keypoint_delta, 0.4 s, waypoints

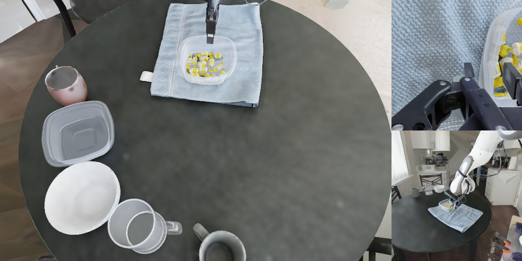R 45 593 624, -4 97 -25, -11 -25 -96, 36. Camera 655, 0 89 45, 100 0 0

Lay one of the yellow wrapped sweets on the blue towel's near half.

R499502497502502505501496489
